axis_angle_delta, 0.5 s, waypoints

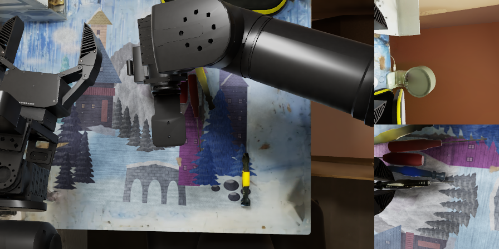R 404 100 29, 1 15 -99, 0 99 15, 14. L 476 211 224, 95 -20 -26, -20 -98 1, 94. Camera 305 -17 853, 0 9 -100, -9 -99 -9

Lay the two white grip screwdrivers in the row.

right position: -1.0 -1.6 2.7; rotation: 0.99 0.11 -0.10 4.1; gripper: 0.0
